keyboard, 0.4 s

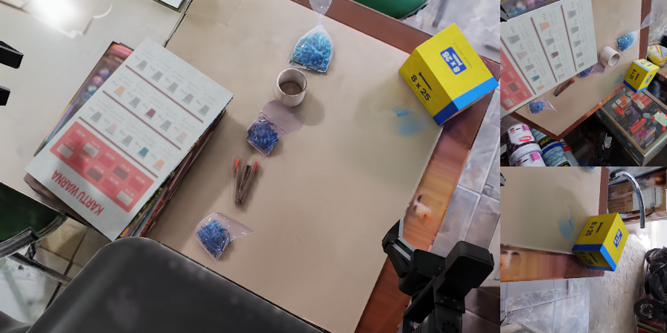R 297 787 77, 29 56 77, 94 0 -35, 107. L -347 687 296, 84 52 -18, 20 -59 -78, 107. Camera 934, 0 97 23, 100 0 0

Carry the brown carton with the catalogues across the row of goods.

R> a15 r4 w16 i2 q1 j2
